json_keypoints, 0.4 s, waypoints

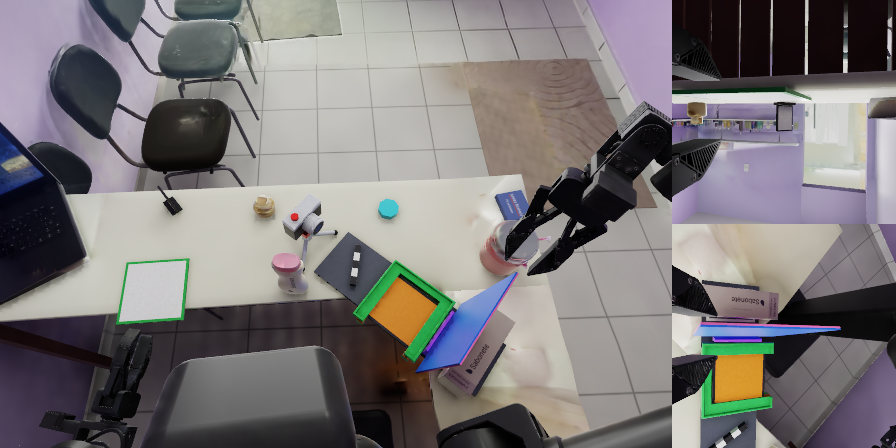R 311 -385 305, -35 37 -86, 65 76 6, 35. L 271 348 24, 99 -17 -1, 1 0 100, 55. Camera 81 -72 919, 45 -2 -89, -4 -100 0
{"right": {"points": [353.9, -429.4, 408.3, 293.4, -405.6, 303.7, 329.5, -363.8, 307.0]}, "left": {"points": [153.0, 368.3, 24.6, 271.6, 348.4, 61.0, 271.1, 348.4, -13.6]}}

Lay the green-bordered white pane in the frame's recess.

{"right": {"points": [353.8, -429.3, 408.1, 293.1, -405.6, 303.5, 329.7, -363.3, 306.9]}, "left": {"points": [164.0, 366.3, 3.6, 282.4, 346.3, 25.3, 282.3, 346.4, -18.7]}}
